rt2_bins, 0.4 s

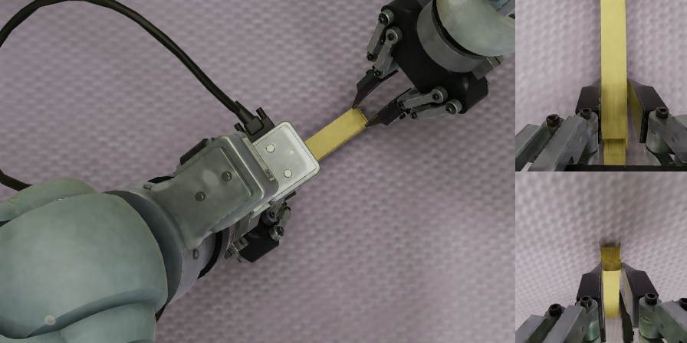R 414 -84 35, -25 34 -91, -81 -58 1, 17. L 365 -16 12, 27 -38 -88, -81 -58 0, 20. Camera 302 3 706, 9 0 -100, 0 -100 0

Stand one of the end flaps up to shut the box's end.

0 124 133 126 127 128 128 169 127 130 134 128 128 128 170
